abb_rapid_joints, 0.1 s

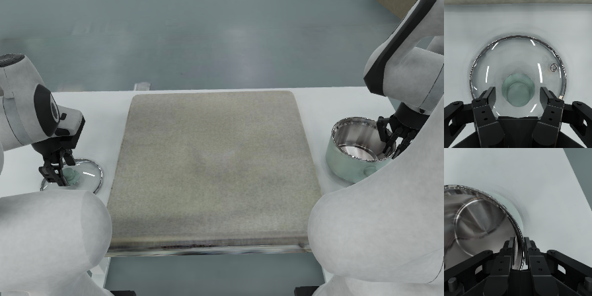R joints -3 -1 -26 -155 4 153 -48, 357 -443 102, 1 5 -100, -50 -86 -4, 12. L joints 10 6 9 -159 -4 165 68, 356 381 47, -1 0 -100, -100 0 1, 60. Camera -195 -14 722, 68 -1 -74, -2 -100 -1
T_ROB_R: MoveAbsJ [-2.7,-1.0,-26.1,-154.7,4.4,152.9,-47.6], vmax, fine, tool0;
T_ROB_R: g_MoveTo 12.2;
T_ROB_L: MoveAbsJ [10.4,6.2,8.9,-159.2,-4.2,165.0,68.2], vmax, fine, tool0;
T_ROB_L: g_MoveTo 59.8;

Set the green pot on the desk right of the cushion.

T_ROB_R: MoveAbsJ [-2.5,0.1,-26.1,-154.2,6.7,154.0,-49.6], vmax, fine, tool0;
T_ROB_R: g_MoveTo 0.0;
T_ROB_L: g_MoveTo 60.0;
